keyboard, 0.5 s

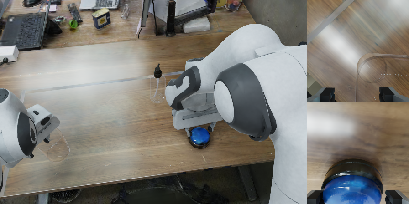R 179 838 457, 12 87 -48, 97 0 24, 72. L -382 758 351, 0 100 0, 59 0 81, 54. Camera 880, 0 82 58, 100 0 0

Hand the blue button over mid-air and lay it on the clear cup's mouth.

R> a32 r49 e12 x5 L> d33 r43 w17 k1 q8 l5 z24
